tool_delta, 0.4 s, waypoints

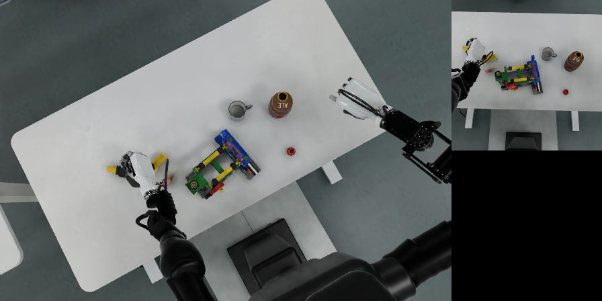R 324 1141 253, -35 93 -15, -73 -17 66, 35, tips -67 130 180, -66 179 195, -65 125 143, -84 131 131, -103 137 120. L -313 1341 91, -58 81 9, 14 0 99, 53, tips 38 104 195, 40 187 209, 45 124 155, 66 127 146, 87 134 139. Camera 1395, 0 99 11, 100 0 0

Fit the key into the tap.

R500500500500500500505t500501500i500500500 L503489529500500500507t500500500i500500500
